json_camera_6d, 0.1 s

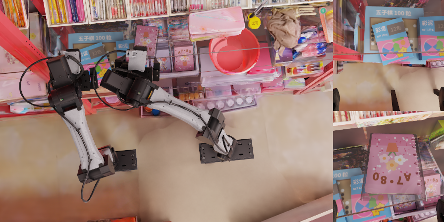R -90 -174 1393, 8 -69 72, 100 9 -3, 98. L -294 -119 1365, -4 -34 94, 100 -9 1, 98. Camera 1636, 0 -17 -99
{"right": {"position": [-0.090, -0.174, 1.393], "rotation": [0.043, -0.719, -0.694, 0.996, 0.087, -0.028], "gripper": 0.098}, "left": {"position": [-0.294, -0.119, 1.365], "rotation": [-0.078, -0.936, -0.344, 0.996, -0.088, 0.011], "gripper": 0.098}}

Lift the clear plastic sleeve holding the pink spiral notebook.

{"right": {"position": [-0.083, -0.178, 1.385], "rotation": [0.053, -0.698, -0.714, 0.993, 0.113, -0.037], "gripper": 0.098}, "left": {"position": [-0.294, -0.119, 1.365], "rotation": [-0.078, -0.936, -0.344, 0.996, -0.088, 0.011], "gripper": 0.098}}
